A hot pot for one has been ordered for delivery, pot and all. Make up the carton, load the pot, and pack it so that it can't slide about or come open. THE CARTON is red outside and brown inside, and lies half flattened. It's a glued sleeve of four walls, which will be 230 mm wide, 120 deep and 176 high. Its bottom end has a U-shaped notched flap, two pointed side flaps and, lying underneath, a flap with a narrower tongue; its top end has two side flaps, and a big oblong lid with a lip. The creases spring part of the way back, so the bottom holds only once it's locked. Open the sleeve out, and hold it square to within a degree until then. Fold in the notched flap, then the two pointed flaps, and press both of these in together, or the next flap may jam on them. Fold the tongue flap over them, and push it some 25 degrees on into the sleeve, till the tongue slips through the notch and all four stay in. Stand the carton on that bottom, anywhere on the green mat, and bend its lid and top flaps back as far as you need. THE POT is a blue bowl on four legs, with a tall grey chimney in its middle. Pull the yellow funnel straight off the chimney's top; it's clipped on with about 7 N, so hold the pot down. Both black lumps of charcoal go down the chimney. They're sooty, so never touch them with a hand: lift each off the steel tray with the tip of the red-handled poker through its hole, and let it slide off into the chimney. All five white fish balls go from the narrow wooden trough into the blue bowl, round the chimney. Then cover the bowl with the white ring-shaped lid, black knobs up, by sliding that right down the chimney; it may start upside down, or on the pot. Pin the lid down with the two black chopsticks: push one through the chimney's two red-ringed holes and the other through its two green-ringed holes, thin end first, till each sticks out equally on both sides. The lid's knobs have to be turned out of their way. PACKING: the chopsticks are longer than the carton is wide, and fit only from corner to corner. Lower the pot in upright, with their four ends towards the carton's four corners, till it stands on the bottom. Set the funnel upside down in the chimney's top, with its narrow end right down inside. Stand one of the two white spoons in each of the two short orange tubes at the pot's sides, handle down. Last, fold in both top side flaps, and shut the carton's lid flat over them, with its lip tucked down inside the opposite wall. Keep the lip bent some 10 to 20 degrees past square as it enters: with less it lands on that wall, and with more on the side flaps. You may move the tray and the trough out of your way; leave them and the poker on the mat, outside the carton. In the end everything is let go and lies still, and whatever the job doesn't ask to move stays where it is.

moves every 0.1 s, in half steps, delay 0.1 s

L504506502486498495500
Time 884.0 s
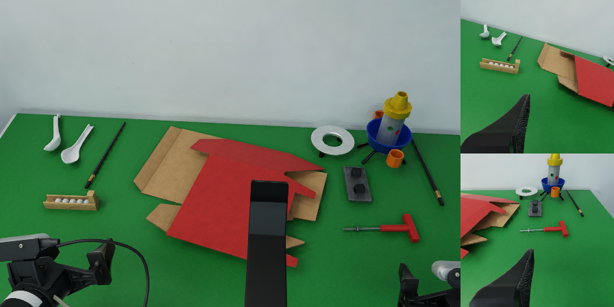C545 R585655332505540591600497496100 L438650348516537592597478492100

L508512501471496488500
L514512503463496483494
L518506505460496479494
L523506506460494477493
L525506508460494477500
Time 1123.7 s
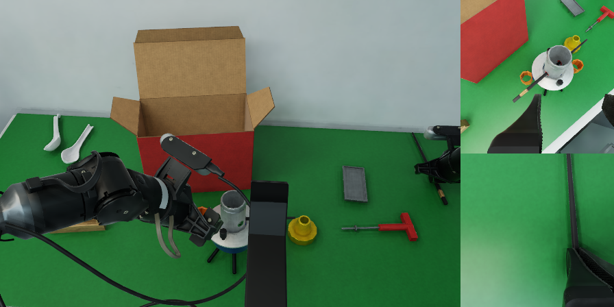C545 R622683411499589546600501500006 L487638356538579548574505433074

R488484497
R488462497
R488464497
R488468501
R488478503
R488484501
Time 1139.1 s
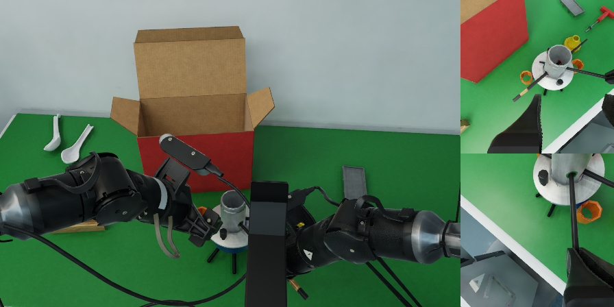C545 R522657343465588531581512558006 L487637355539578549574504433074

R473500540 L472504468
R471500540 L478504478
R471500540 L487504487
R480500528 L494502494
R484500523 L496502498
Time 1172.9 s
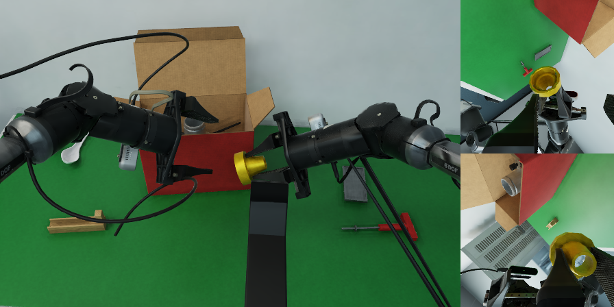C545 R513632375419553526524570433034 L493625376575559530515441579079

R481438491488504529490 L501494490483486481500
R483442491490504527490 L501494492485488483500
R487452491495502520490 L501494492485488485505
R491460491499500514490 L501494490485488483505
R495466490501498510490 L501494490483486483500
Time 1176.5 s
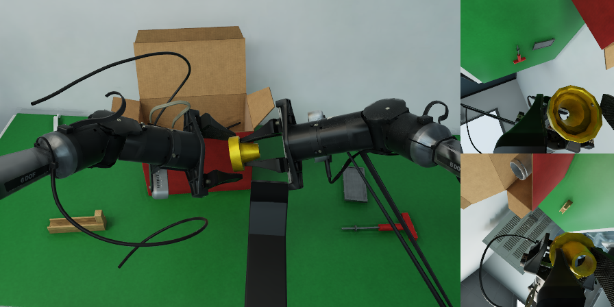C545 R511624374413542525512568428033 L503631377580551531492458590059

L508492501504502500481
L508492501504502500481
L508492499504504500481
L510492499
L510490499
R500500500500500500519 L508490499
R500500500500500500519 L508492501
R500500500500500500516 L508492501
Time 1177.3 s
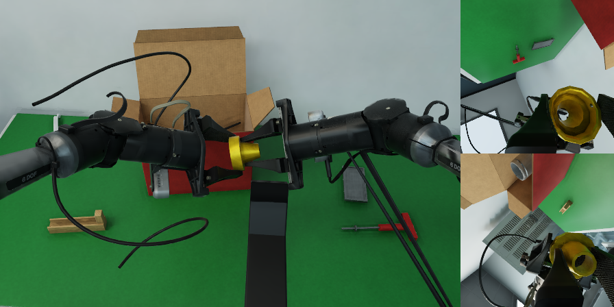C545 R511624374413542525512568428049 L503631377580551531492458590059

L508490501
L508488499
L508488499
L508488499
L508488499
L508488499
R524490494 L508488499
R549478486 L506490502
R559476488514498493500 L502494502
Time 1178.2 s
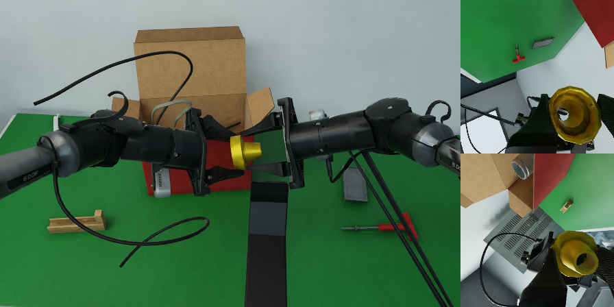C545 R513621374413541526511569429051 L504630377581551531493457590059

R556484492527494486500
R538498497533492484496 L495498512513506511490
R524508500531492486500 L490494525526510520490
R516512503531492486494 L483494535534516528490
R515512507533494486500 L479496540538516531490
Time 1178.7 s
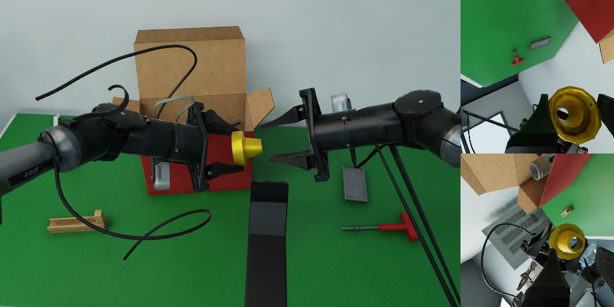C545 R520618373414541529520581444046 L504629380579553532501447585059

R515510513539494483494 L477498540537516533490
R515510517543496481500 L477500538537518535490
R514510521545494481494 L477500538537518535490
R512510521545494481500 L477500538535518536490
R509512519543492479495 L475500538535518538490
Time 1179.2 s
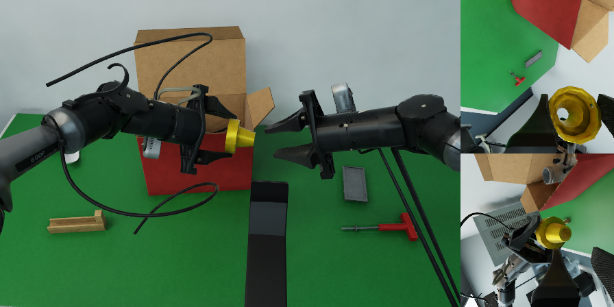C545 R522620375416542535533590471037 L500628388570560537524430568059

R509512519543492479500 L475500538533518538490
R507512520542492477494 L475500538533518538490
R507512520542492477500 L475500540533518538490
R505512518542492475494 L473500540533518540490
R503512518540490475500 L473500540533518540490
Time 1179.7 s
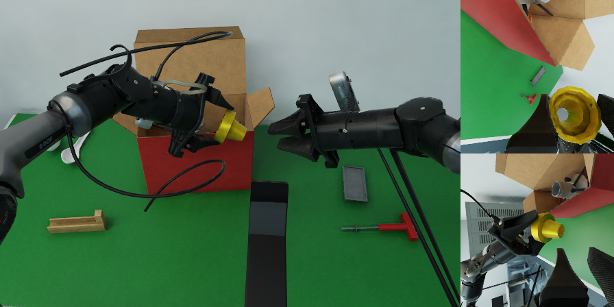C545 R524621379420542542547588501029 L496627396560567543549426546059

R503514518540490475495 L471500540531516542490
R503514520540490473500 L471500540531516542490
R501516520540490473494 L473498540531516542490
R502520522538490471500 L477498538529518542490
R502522522536490471494 L479500538529518542490
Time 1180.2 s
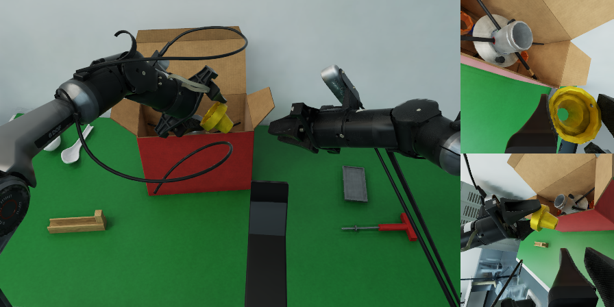C545 R525622382423542547558577527021 L491627404549571551570433527059

R502524522536490471500 L479500538527518544490
R502526524536490469495 L477500538527518544490
R502526524536490469500 L477500540527518544490
R502526524534490467494 L477500538525516546490
R502526524534490467500 L477500538525516546490
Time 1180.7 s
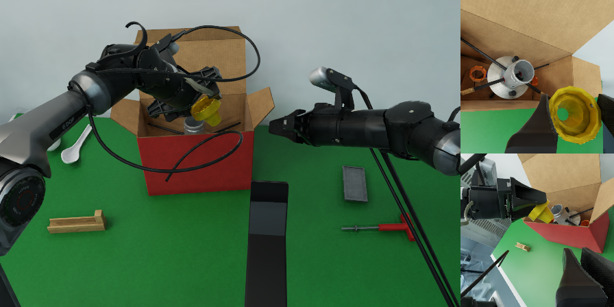C545 R525623387427543553568551552012 L487627413534573559589455505059

R500526526534490467500 L477500538525516546490
R500524526534488465500 L475502538523518546490
R500522526534488465500 L477502538521518547490
R500518526534490467500 L479504536522516549490
R500518526536488465490 L480508534519514545490
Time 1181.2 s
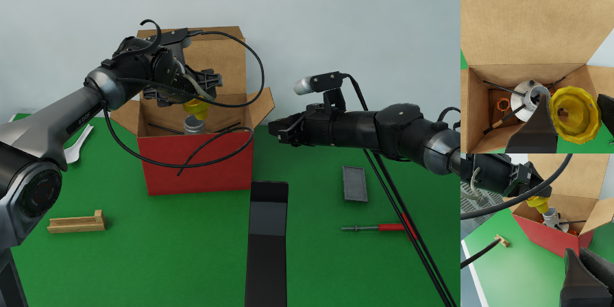C545 R525626391431545556570525567010 L483627419521573565598481490059

R500518526534490465490 L482510529517514541490
R499514520522494476500 L485506521512510529490
R501512514511498487500 L491506513509506517490
R501510510504500494500 L495508508507502508490
R501510508 L496510506504502504490
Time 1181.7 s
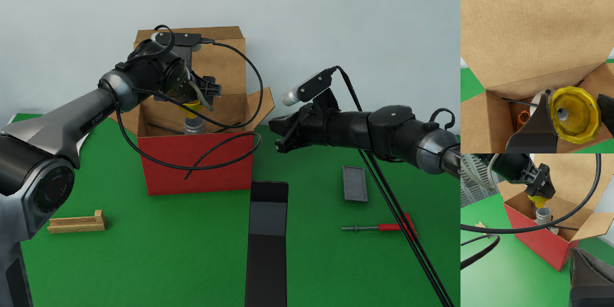C545 R525627394434546560568501574000 L481630424511571569598503481059

R501510508 L498516504
R500510506 L498518504
R500510506 L498520504
R500508504 L496514504
R500508504 L496508504
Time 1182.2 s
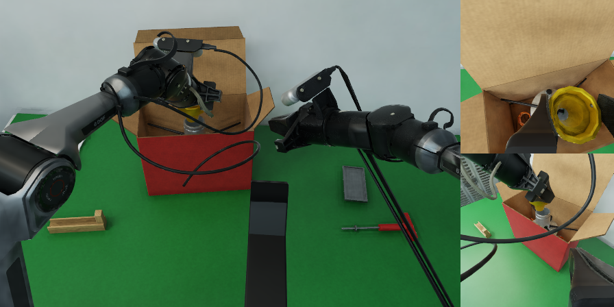C545 R525627394435546560568501573000 L481633424511571569598504480059

R500508504 L496502504
R500508504 L496502504
R500506502 L496502502
R500506504 L496502502
R500506502 L496502502
R500506502 L496500504
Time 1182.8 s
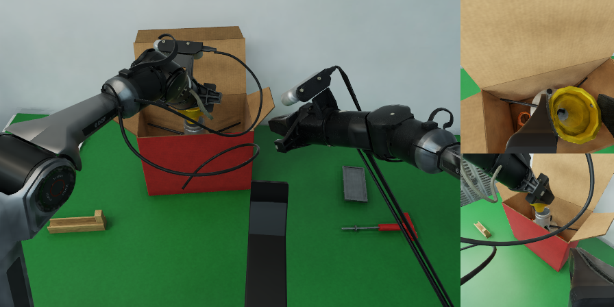C545 R525627394435546560568501573000 L481633424511571569598504480059

R500506502 L496500504
R500506502 L496500502
R500506502
R500506502
R500506502 L496498502
R500506502 L496498502
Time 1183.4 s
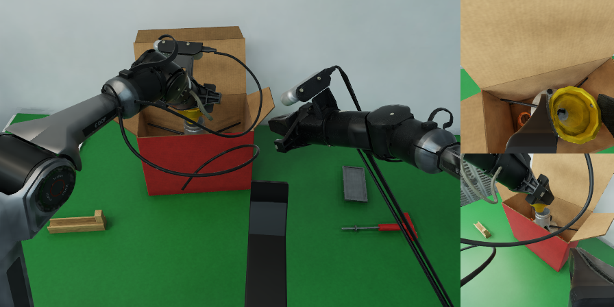C545 R525627394435546560568501573000 L481634424511571570598504480059

R500506502 L498498502
R500504502
hold
hold
hold
L501502508504498498490
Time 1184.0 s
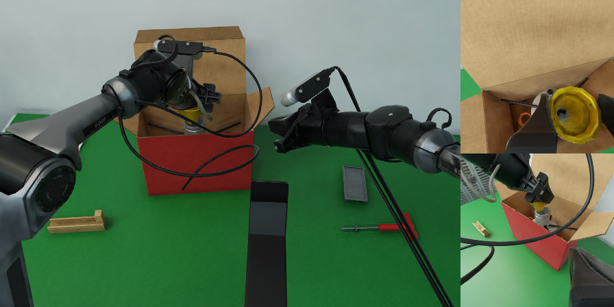C545 R525627395435547560568500573000 L480633424511571570598504480059

L505506516506496496490
L505522514504496498490
L505532508
L502530502
L504526500
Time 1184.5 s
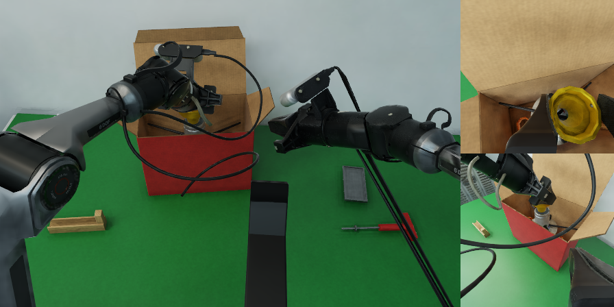C545 R525628395435547560568500573000 L481637426510569572598503483059

L504520500
L504520500
L502518500
L502518500
L502518500
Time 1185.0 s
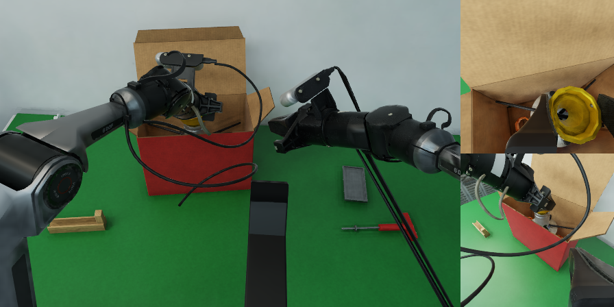C545 R525628395435547560568500573000 L481640426510569572598503483059

L502520500
L502516500
L502510500500502500515
L502504500500502500515
L502502500500500500512
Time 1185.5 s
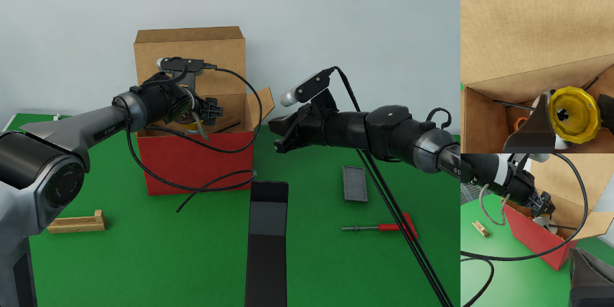C545 R525628395435547560568500573000 L481643426511568572598503482072

L500504498
L498504498
L500504496
L500504496
L500504496
L500504496
L500504496
L498504498
L498504498
L498504498
L498504498
L498504498
L496504498
L496504498
L498504498
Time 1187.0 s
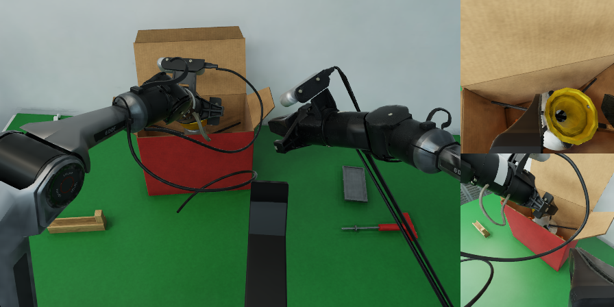C545 R525628395435547560568500573000 L481643426511568572598503482073

L498504498
L496504498
L496504498
L496504498
L498502500
L498502500
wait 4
L495478488
L492454478
L487440463499500492500
L487434453501500484500
L476454440494494474500
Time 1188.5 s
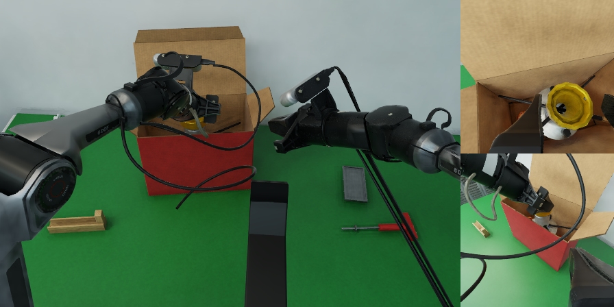C545 R525628395435547560568500573000 L480636421512568572598501483073

L463478429488486469500
L468492446490488475500
L470494452492484471495
L468490452493482462495
L464488448495476456495
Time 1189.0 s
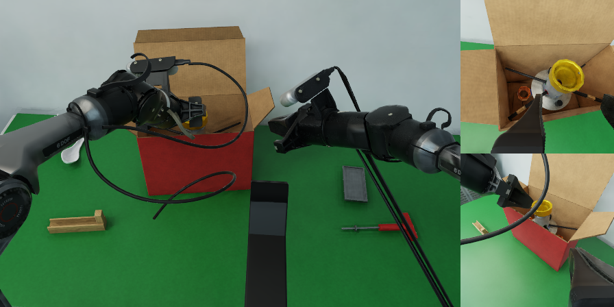C545 R525628395435547560568500573000 L473635409518572568598483492069

L464486452497474452500
L465488460497472454500
L465490466499470452500
L464492475499468454495
L462494479499466456495
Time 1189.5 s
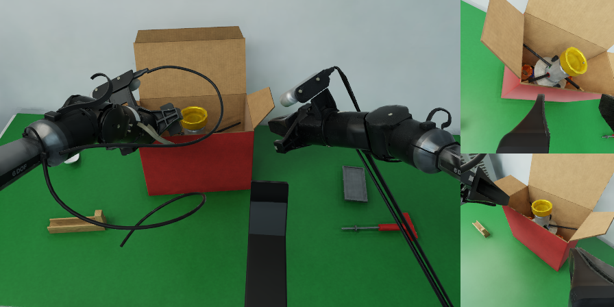C545 R525628395435547560568500573000 L467635400524569568590458510066

L459496487499466458495
L457498489499464458500
L456502495499464460500
L454506497499462462500
L452510503499460464495
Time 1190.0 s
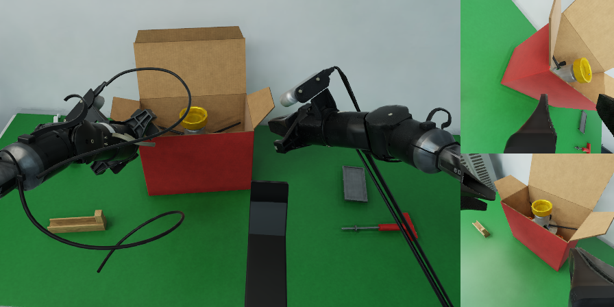C545 R525628395435547560568500573000 L458638395525565572569436533060

L450514506497460464495
L448518508497458464495
L447522510498458466500
L443528512496456470500
L441534514494456472500
